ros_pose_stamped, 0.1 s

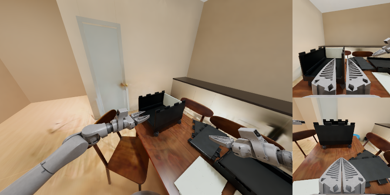R 402 -416 207, 76 36 -54, 44 -90 1, 0. L 521 17 293, 59 -80 -9, -81 -59 0, 43. Base. Camera 40 24 669, 90 -1 -44, -1 -100 2
right_pose: {position: {x: 0.4020, y: -0.4157, z: 0.2070}, orientation: {x: -0.854, y: -0.202, z: -0.468, w: 0.103}}
right_gripper: {position: 0.0000}
left_pose: {position: {x: 0.5212, y: 0.0168, z: 0.2932}, orientation: {x: 0.657, y: -0.334, z: 0.603, w: 0.305}}
left_gripper: {position: 0.0433}
base: {forward: 0.0000, left: 0.0000, turn_left: 0.000}

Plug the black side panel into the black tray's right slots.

right_pose: {position: {x: 0.3947, y: -0.4204, z: 0.2192}, orientation: {x: -0.847, y: -0.192, z: -0.485, w: 0.106}}
left_pose: {position: {x: 0.5214, y: 0.0167, z: 0.2930}, orientation: {x: 0.657, y: -0.334, z: 0.603, w: 0.304}}
left_gripper: {position: 0.0450}
base: {forward: 0.0000, left: 0.0000, turn_left: -0.001}
